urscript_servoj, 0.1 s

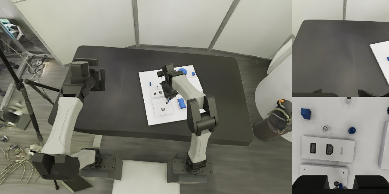R joints 18 114 86 -48 0 0, 366 -130 51, 23 6 -97, 31 -95 1, 9. L joints 0 72 71 -41 0 1, 337 250 233, 75 0 -66, -1 -100 -1, 73. Camera -95 -15 934, 47 2 -88, 5 -100 0
servoj([0.3188, 1.9810, 1.4928, -0.8426, 0.0075, 0.0048]) # right
rq_move(224) # right
servoj([0.0000, 1.2553, 1.2461, -0.7151, -0.0049, 0.0089]) # left
rq_move(4) # left

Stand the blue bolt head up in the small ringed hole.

servoj([0.3419, 1.9354, 1.4304, -0.8031, 0.0071, 0.0105]) # right
rq_move(255) # right
